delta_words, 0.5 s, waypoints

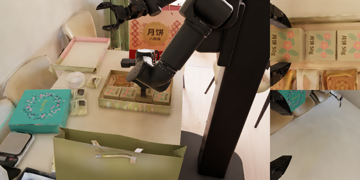R -203 560 1297, -91 -1 -41, -31 -65 70, 105. L 51 895 1085, 0 100 0, 19 0 98, 86. Camera 966, 0 63 78, 100 0 0

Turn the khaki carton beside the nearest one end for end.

R tipaway 0 L down 15 tipaway 0 close 5
